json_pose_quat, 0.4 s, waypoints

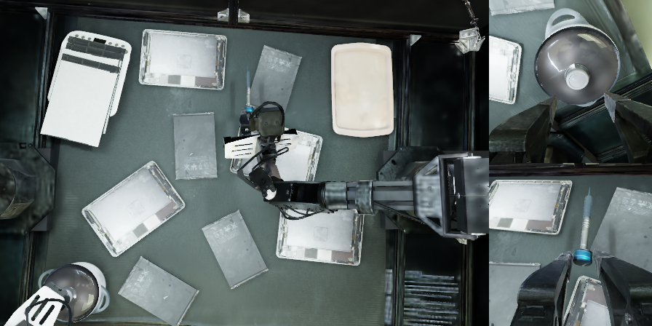R 168 -66 90, 83 19 -53, 15 -98 -12, 20. L -221 315 132, 0 0 -100, -82 57 0, 48. Camera 6 -12 840, 7 -6 -100, 0 -100 6
{"right": {"position": [0.168, -0.066, 0.090], "rotation": [0.089, -0.873, -0.034, -0.478], "gripper": 0.020}, "left": {"position": [-0.221, 0.315, 0.132], "rotation": [0.002, -0.463, 0.886, -0.001], "gripper": 0.048}}

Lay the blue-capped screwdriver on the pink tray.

{"right": {"position": [0.178, -0.231, 0.080], "rotation": [-0.007, -0.863, 0.124, -0.489], "gripper": 0.000}, "left": {"position": [-0.221, 0.315, 0.133], "gripper": 0.047}}
